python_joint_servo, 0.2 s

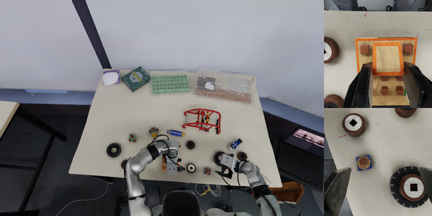R joints -32 -101 43 -5 57 5 55, 246 -225 111, 26 55 -79, 92 -39 3, 80. L joints -104 34 -97 20 -21 -38 -82, 239 21 95, -25 0 -97, -1 100 0, 31. Camera 71 60 1021, 48 2 -88, 4 -100 0
right.servo_j([-0.563, -1.769, 0.757, -0.089, 0.990, 0.093, 0.952])
right.gripper.move(0.080)
left.servo_j([-1.814, 0.588, -1.697, 0.347, -0.374, -0.670, -1.434])
left.gripper.move(0.031)

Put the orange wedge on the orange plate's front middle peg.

right.gripper.move(0.081)
left.servo_j([-1.842, 0.583, -1.767, 0.357, -0.392, -0.697, -1.387])
left.gripper.move(0.017)
